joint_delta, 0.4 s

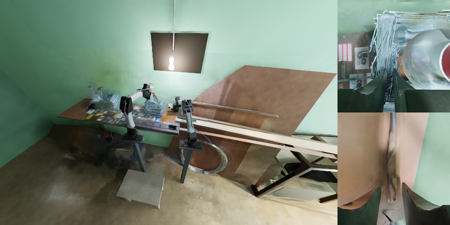R joints 21 135 104 -29 -18 -74, 520 -94 23, 34 46 -82, 91 6 41, 31. L joints -13 93 86 -31 -12 5, 447 243 246, 80 3 -61, -11 -97 -19, 10. Camera -632 -168 934, 77 11 -63, 14 -99 0

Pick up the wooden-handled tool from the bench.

R496503498500494494499 L498503496501494496505
